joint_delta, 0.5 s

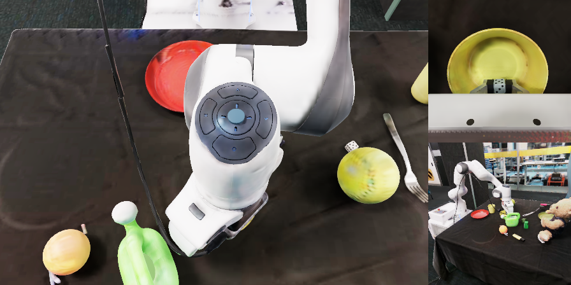R joints 3 21 -4 -115 5 137 -4, 603 -8 36, -1 2 -100, -71 71 2, 16. Camera 738 -35 533, -45 0 -89, 0 100 0

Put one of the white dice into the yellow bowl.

R512502492503482501529485
